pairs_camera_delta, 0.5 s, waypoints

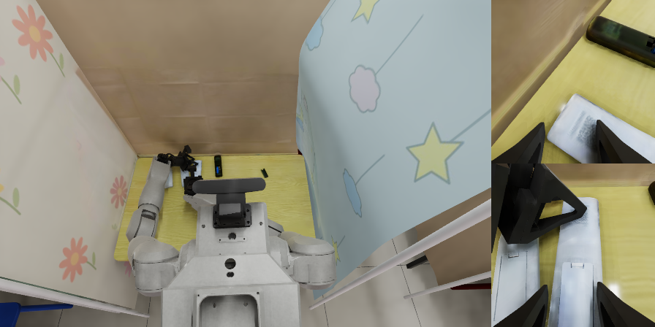R -282 80 1543, -10 -34 94, 100 -4 9, 41. L -297 -10 1615, 70 1 71, 52 67 -53, 42. Camera 1372, -3 -54 -84

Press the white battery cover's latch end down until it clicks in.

R: position x=+8 y=-22 z=-1 rotation rx=-0.2 ry=-3.0 rz=-0.9 grip=-27 | L: position x=+0 y=+3 z=+0 rotation rx=-1.1 ry=-0.6 rz=+0.2 grip=-1
